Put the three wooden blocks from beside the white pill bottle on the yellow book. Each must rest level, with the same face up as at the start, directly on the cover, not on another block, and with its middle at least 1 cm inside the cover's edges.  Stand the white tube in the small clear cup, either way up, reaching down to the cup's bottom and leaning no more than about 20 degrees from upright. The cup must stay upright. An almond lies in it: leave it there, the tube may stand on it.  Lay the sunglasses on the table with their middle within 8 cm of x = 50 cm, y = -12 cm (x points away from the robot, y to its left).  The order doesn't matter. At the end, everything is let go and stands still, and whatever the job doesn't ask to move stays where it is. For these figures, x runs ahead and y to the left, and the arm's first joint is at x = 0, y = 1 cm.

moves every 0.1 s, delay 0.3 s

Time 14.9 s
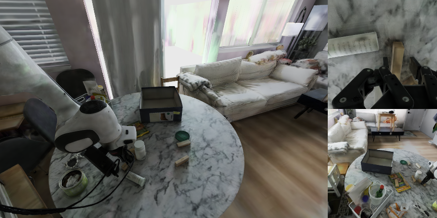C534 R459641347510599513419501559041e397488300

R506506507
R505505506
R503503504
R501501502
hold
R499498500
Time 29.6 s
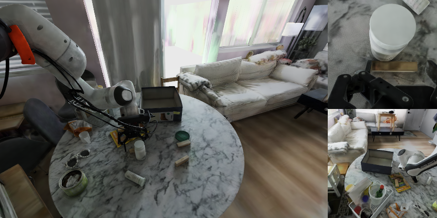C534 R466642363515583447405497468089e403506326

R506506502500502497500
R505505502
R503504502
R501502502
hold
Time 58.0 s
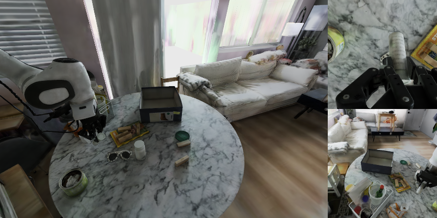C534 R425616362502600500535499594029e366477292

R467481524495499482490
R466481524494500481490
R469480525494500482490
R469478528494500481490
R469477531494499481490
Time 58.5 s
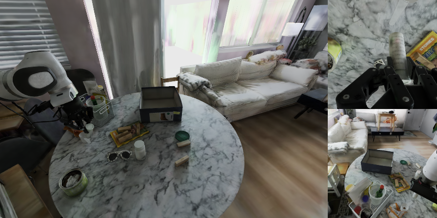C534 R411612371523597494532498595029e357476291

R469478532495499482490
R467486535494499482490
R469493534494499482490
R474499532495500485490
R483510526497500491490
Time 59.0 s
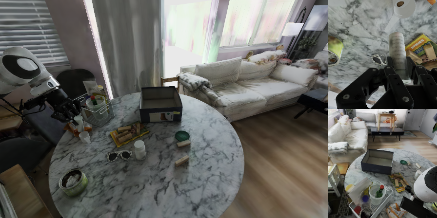C534 R398606378546588487529499596029e353477293

R492517520498501494490
R498519515499501496490
R499518512499501497490
R498512512
R499508512
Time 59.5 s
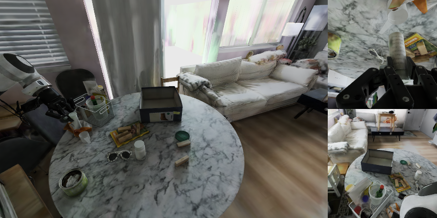C534 R391607384560578482528501596028e362479303

R499506512
R500505512
R500506511
R500506511
R500504510
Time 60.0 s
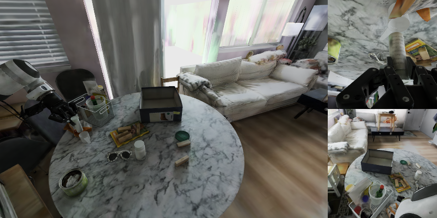C534 R391613384560577481528502596028e368481309

R500501510
R500499511
R501497511502500497490
R501497511502500497490
R500498509
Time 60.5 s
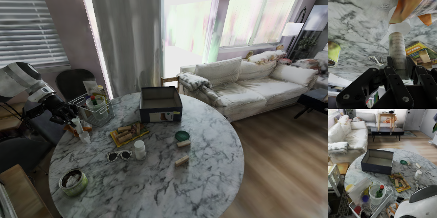C534 R391616384560577480528502596028e370482311

R499499505
R500500503
hold
hold
hold
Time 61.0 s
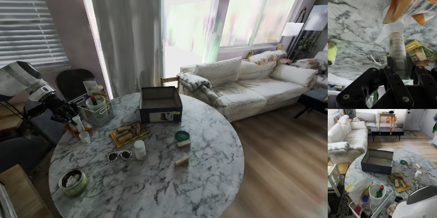C534 R390615387562576482528500596028e371483313

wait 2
R502501497
R504503496
R504503496
R503506496
R501509496
R500511496
R500513496
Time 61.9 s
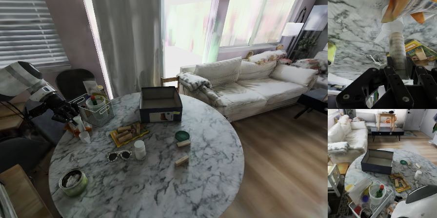C534 R392615387562576481529500596028e371484313

R499510497
R499507497
R499504498
R499502498
R499501499
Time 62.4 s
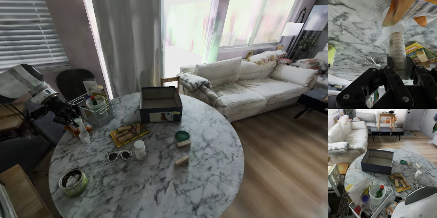C534 R392618387562576481529500596028e373485315

R499501499
R499501499
R500501499
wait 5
R500504500
R501508499
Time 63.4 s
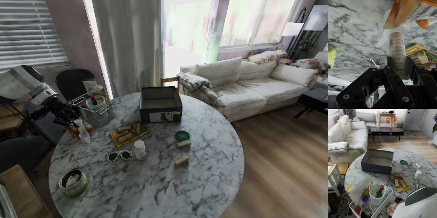C534 R392619386562576481529500596028e373485315

R500513499
R499517499
R498515500
R498516501
R498515502
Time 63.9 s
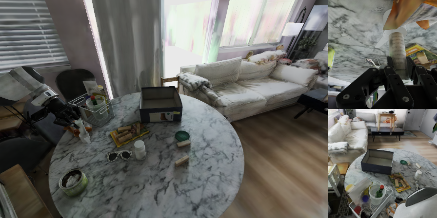C534 R392620386563576482528499596028e374485316

R498514503
R498511503
R498511503
R498512504
R498513504e502507512
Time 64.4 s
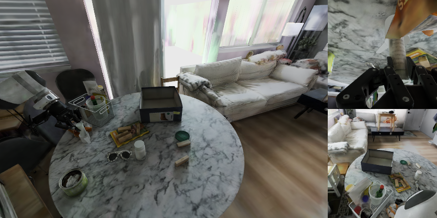C534 R392625385563576482528499596028e375487318

R497511505e501507511
R497508505
R497505505
R498503505
R499503505
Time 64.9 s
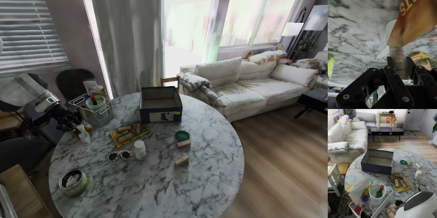C534 R392628385563576482528499596028e376488320

R499503504
R499503503
R499502501
hold
hold
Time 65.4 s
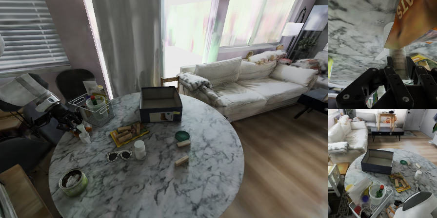C534 R392628386562576482528499596028e376489321

R501498498
R501497498
R501497498
R501498499
R501498499
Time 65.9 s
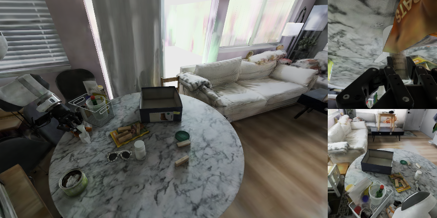C534 R391629387561577482529500596028e377489322

hold
hold
R500498500500500500536
R500498500500500500536
R500498500500500500536
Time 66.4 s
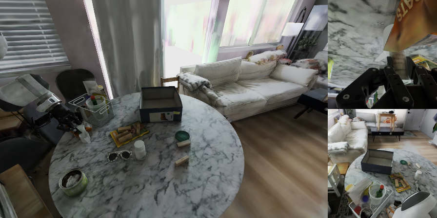C534 R392629386562576482529500596028e377489322

R500498499500500500528
R497491500500500500519
R494484501499500500510
R487469502
R482457504e471481474
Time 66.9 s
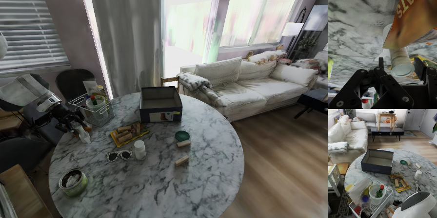C534 R392629387562576482529500596059e376489322

R476450506e468479471
R473448507
R476456506
R481467503
R490482501
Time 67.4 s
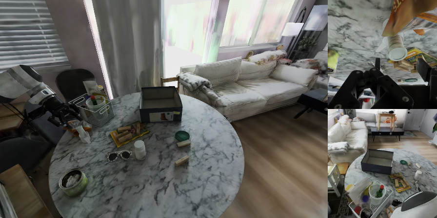C534 R386618388562576481530500595065e370485317

R497493499
R501499498
R501502498
R501502498
R501502499
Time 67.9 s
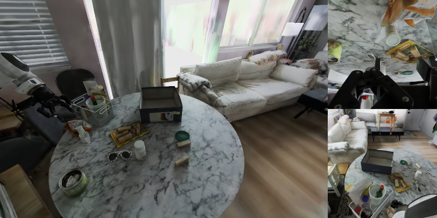C534 R380607390563576482529499596065e364482311

R502501499
R502501500
hold
hold
hold
